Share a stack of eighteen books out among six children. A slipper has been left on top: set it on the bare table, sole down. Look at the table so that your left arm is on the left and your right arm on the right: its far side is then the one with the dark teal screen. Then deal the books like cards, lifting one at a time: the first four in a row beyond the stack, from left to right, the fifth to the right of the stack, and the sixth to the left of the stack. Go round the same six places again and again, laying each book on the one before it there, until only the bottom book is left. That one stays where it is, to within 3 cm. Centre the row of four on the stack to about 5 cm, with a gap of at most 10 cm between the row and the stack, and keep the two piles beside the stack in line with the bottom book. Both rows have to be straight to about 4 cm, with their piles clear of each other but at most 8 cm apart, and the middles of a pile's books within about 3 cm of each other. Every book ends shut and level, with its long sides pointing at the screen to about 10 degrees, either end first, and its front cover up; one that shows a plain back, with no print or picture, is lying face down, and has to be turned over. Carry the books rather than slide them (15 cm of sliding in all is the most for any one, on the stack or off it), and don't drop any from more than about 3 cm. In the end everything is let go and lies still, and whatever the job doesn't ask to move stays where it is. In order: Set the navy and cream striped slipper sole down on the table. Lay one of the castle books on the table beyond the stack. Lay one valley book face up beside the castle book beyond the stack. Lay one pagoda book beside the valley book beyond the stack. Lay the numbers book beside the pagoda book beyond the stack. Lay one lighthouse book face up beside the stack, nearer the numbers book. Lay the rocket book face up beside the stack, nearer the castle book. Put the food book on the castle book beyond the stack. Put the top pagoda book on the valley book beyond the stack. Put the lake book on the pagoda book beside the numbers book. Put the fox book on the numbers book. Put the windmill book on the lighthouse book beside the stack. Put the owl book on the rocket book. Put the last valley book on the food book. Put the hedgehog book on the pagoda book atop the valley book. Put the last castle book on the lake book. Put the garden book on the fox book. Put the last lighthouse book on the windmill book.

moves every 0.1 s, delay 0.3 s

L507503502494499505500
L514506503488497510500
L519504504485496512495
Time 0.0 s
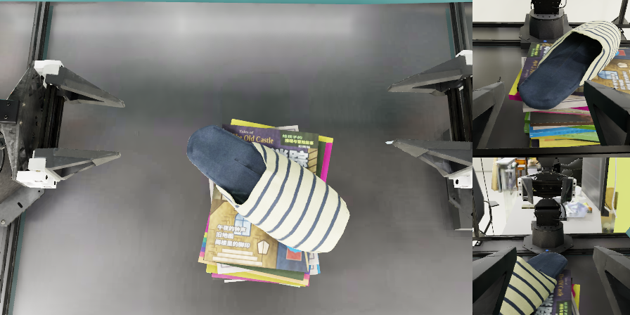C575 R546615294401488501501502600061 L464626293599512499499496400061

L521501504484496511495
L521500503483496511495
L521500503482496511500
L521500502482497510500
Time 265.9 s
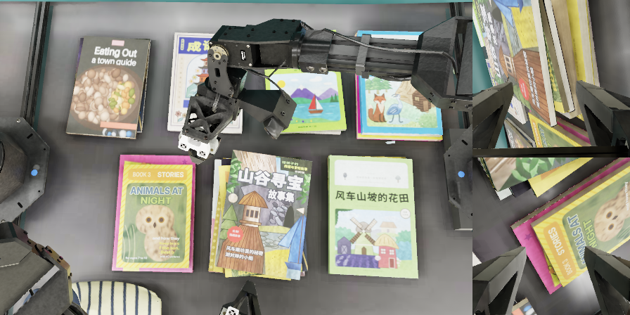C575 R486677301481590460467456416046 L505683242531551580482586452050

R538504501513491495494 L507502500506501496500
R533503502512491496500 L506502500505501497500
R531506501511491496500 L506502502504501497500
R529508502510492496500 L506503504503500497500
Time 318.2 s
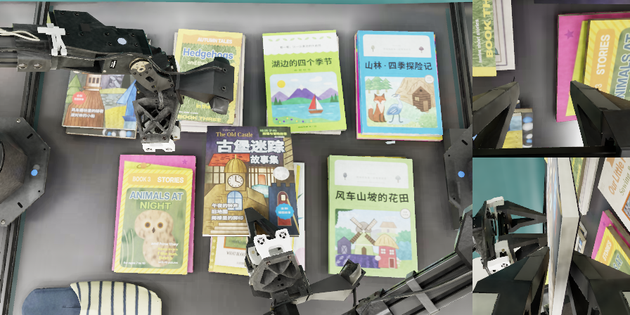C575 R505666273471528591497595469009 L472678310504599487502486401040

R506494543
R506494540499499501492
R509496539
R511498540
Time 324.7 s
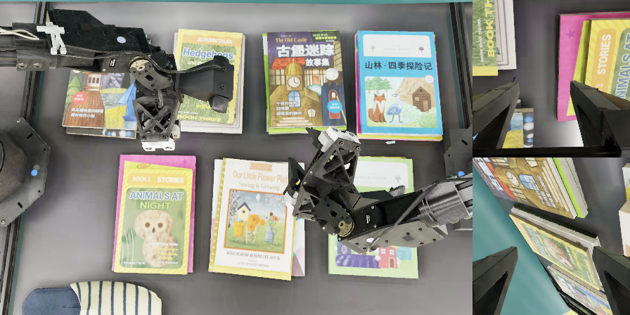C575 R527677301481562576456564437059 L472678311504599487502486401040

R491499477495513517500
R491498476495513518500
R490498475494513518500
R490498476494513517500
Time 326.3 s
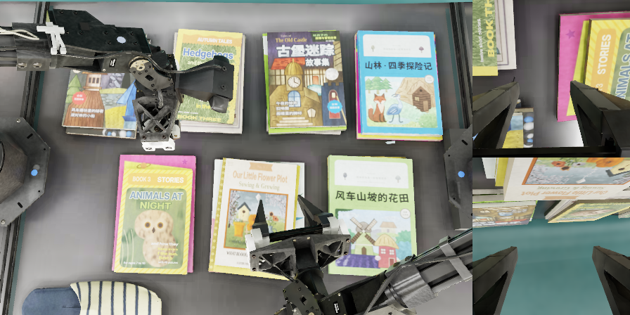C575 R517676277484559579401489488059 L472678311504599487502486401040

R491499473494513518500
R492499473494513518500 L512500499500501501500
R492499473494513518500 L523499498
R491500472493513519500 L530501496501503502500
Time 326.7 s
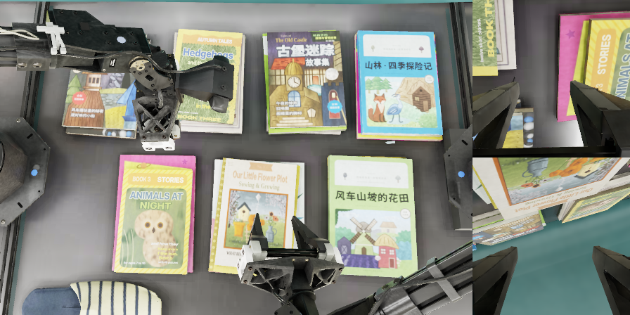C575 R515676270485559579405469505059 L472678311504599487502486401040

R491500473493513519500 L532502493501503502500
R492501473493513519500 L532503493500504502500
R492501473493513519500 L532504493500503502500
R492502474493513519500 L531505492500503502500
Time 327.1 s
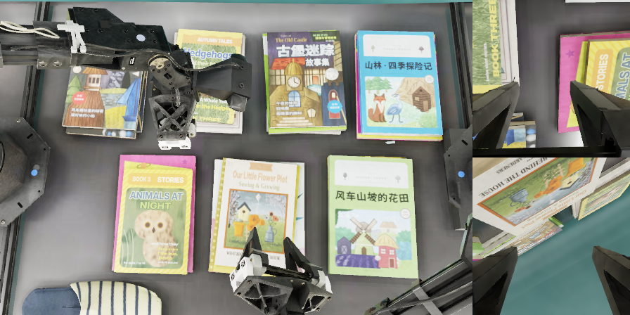C575 R513678263486559580416450523059 L480677311503599487501487401040

R492502473494513519500 L530505491501503501500
R491504474494513519500 L530506489501503502500
R491504475493513519500 L530507489501504502500
R491505476493513519500 L529506488500504501500
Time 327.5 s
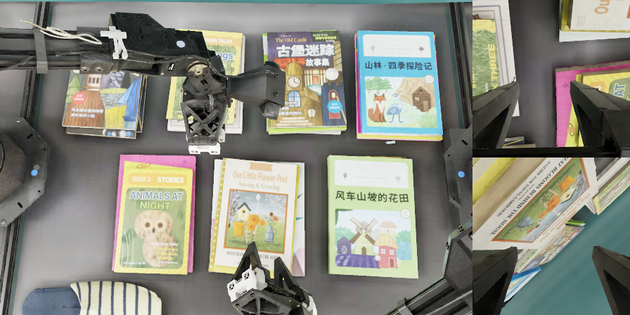C575 R511680256487559580434435538059 L491678309502599487498487401040

R491505476493514519500 L528507489501503501500
R491507477493514519500 L526508487501503501500
R491508479494513519500 L525509487501503501500
R491510486495511516500 L521511488
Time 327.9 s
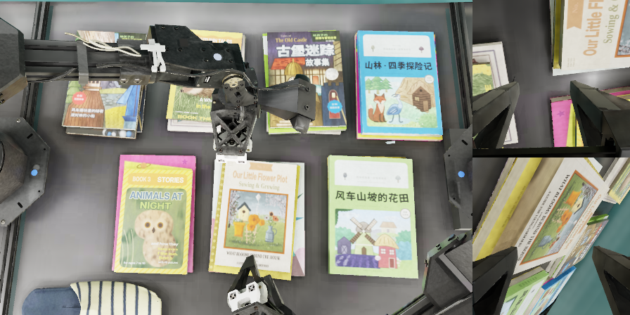C575 R508684250489559580457425550059 L501680306500599487495487401040

R492510491495508513500 L516513490
R493505493495505510500 L510511493
R493502497495503507500 L507508495500501500500
R493500499496502506500 L506506495
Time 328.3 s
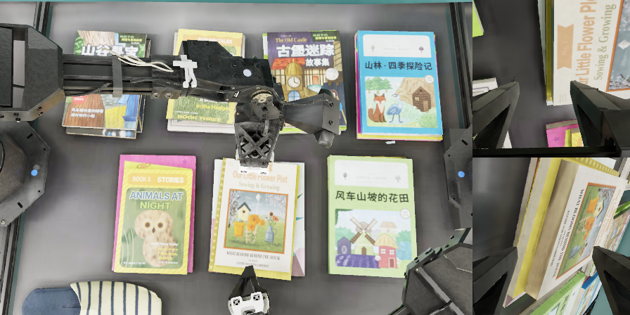C575 R506690246491560580480420557059 L509684302498599488493488401040

R494501501496501505500 L504506496
R494501503496501504500 L504505496
R495501503497501504500 L504505496
R496500503497502504500 L504505495
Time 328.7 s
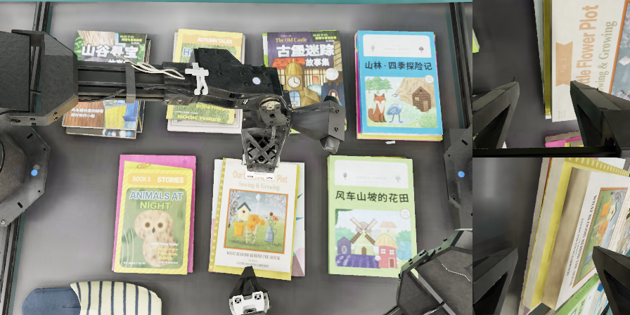C575 R505693247490560579486420559059 L511687301498599488492488401040

R496500502497502504500 L504505496
R497499502498501503500 L503502496
R497499500497501503500 L502501496
R497499500497501502500 L502499496
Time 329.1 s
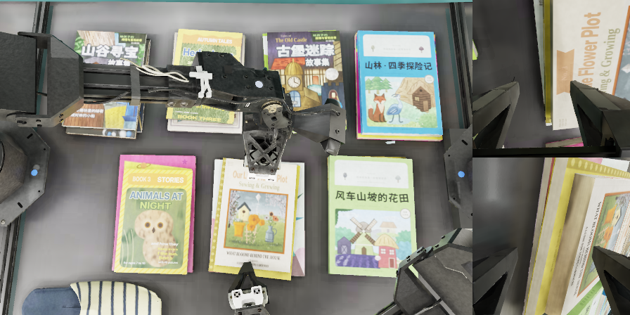C575 R505695248490560579488420559059 L511689301498599488492488401040

R497499499497501502500 L502499496
R497498500497501502500 L501500496
R497498500497501502500 L501499497
R497499500497501502500 L501500497
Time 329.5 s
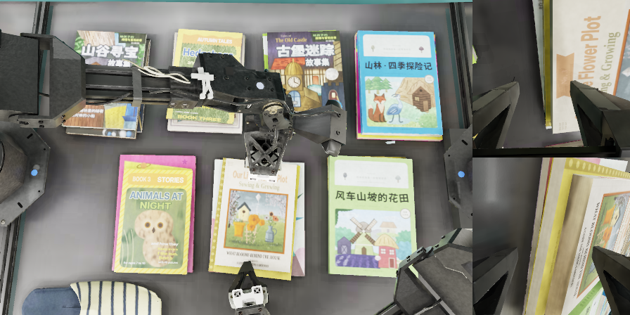C575 R505695248489560579488420559059 L512690301498599488492488401040

R497498500497501502500
R497498499497501502500
R497499500497501502500
R497499500497501502500
R497499500497501502500 L500503500
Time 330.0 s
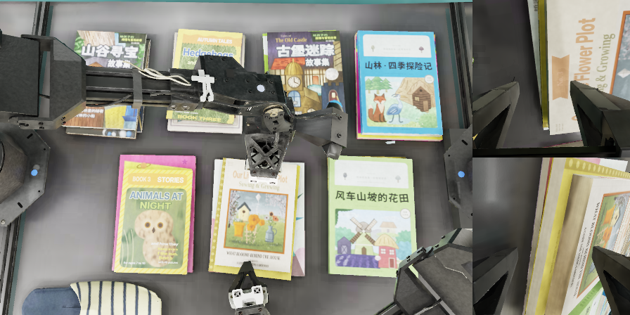C575 R505695248489560579488420559059 L512690300498599488492488401040

R497498500496501502500 L500506499
R497499500497501502500 L499509499
R497499499497501502500 L498508500
R497499500497501502500 L498507500
R497499499497501502500 L497507500
R497499500497501502500 L496508500
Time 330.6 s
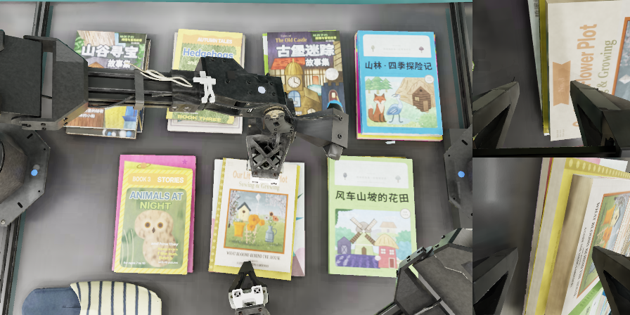C575 R505695248489560579488420559059 L513691300499599488492488401040

R497498500497501502500 L496508499
R497499500497501502500 L495509500
R497499499497501502500 L496508500
R497499500497501502500 L495509500
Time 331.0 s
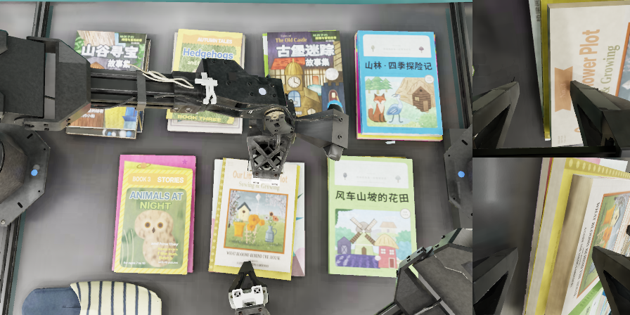C575 R505695248489560579488420559059 L513692300500599488492488401040

R497498499497501502500 L494509499
R497499500497501502500 L495510499
R498499499497501502500 L500500500500500500500
R497499499497501502500
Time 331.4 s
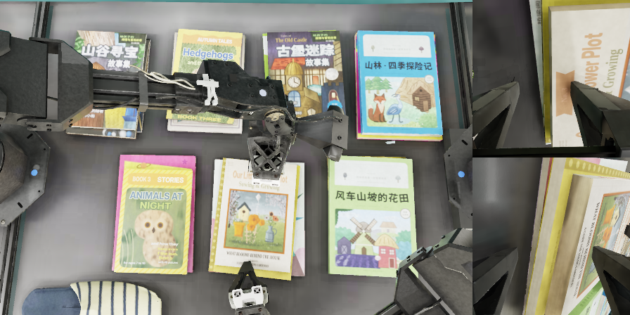C575 R505695248489560579488420559059 L514693300500599488492488401040

R497499500497501502500 L499500500
R497498500497501502500
R497499500497501502500 L499499493
R497499500497501502500 L498500486
R497499500497501502500 L497499481
R497498500497501502500 L496500475
R497499500497501502500 L494499470
R497498500496501502500 L493500467
R497498499497501502500 L492501467
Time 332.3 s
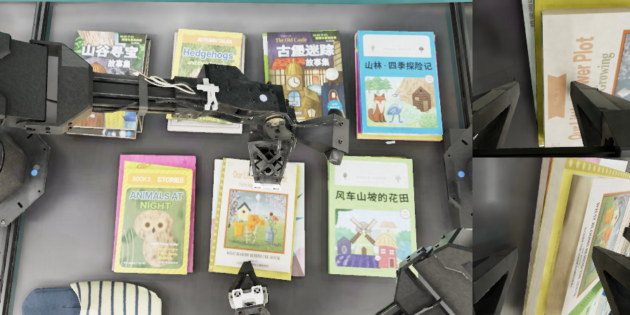C575 R505695248489560579488420559059 L514693298500599489493489401039

R497499499497501502500 L493500475
R497499500497501502500 L493501477
R498499499497501502500 L493500477
R497499500497501502500 L493500476
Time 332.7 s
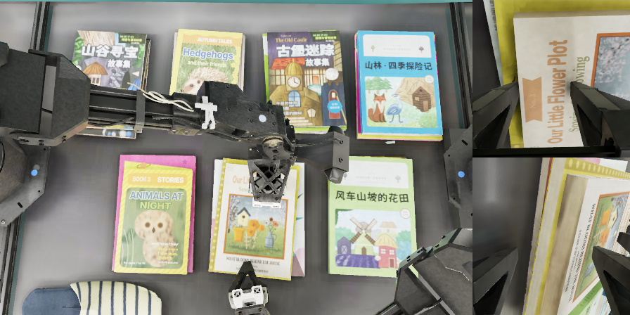C575 R505695248489560579488420559059 L514693291501599489493489401039

R497498500497501502500 L492500476
R497498500496501502500 L493500477499503501500
R497498499497501502500 L493501480
R497499500497501502500 L493500479
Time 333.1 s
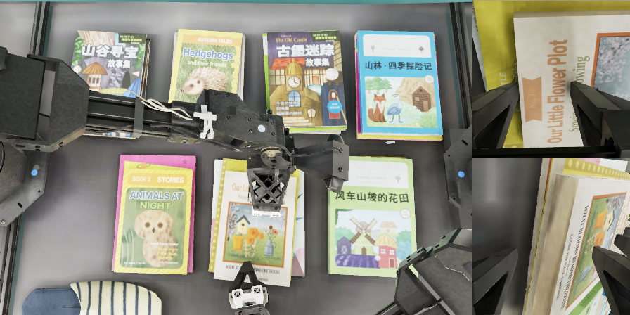C575 R505695248489560579488420559059 L513693287501599489494489401039

R497499500497501502500 L493501481
R497499500497501502500 L493501484
R497499499497501502500 L493500487
R497499500497501502500 L493501488
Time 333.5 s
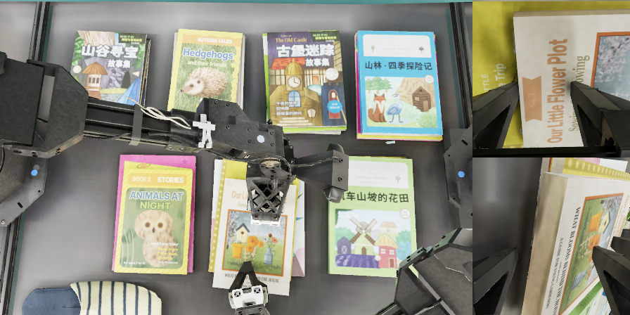C575 R505695248489560579488420559059 L513693284501599489493489401039

R497499500497501502500 L494500488
R497499500497501502500 L493501488
R497499499497501502500 L493500489
R497499500497501502500 L494501488
R497499500497501502500 L494500488
R497488500497501502500 L494501488
R498478500498501502500 L494501488
R498473501503501503500 L494500488
R497468499508501506500 L494500489
R496467497513500508500 L494501488
